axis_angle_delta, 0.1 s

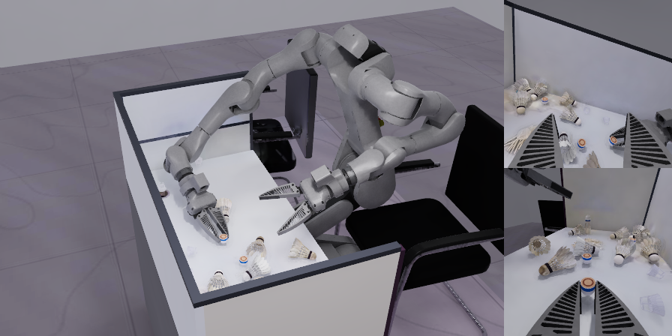R 475 106 30, -22 89 -39, 97 25 3, 24. L 362 246 197, 94 -3 -33, 8 -95 31, 119. Camera 846 1424 1231, -28 -78 -56, -94 34 0

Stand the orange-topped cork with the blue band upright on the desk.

right position: -0.3 -0.3 -1.0; rotation: -0.79 0.60 -0.11 1.0; gripper: 2.0
left position: 0.0 0.0 0.0; rotation: -0.41 0.91 -0.10 0.1; gripper: 11.8
